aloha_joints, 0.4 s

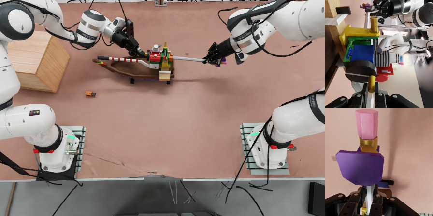R joints 6 1 20 -147 76 147 51, 404 -233 138, 4 62 -78, -100 3 -3, 17. L joints 10 47 -33 -103 -54 97 43, 408 102 197, -63 -77 -8, 1 -12 99, 16. Camera -225 8 1027, 37 -1 -93, -2 -100 0
[0.170, 0.812, -0.578, -1.796, -0.941, 1.686, 0.751, 0.18, 0.109, 0.024, 0.357, -2.565, 1.319, 2.563, 0.889, 0.19]

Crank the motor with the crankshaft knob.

[0.177, 0.987, -0.572, -1.711, -1.031, 1.559, 0.513, 0.18, 0.109, 0.024, 0.357, -2.565, 1.320, 2.563, 0.889, 0.00]
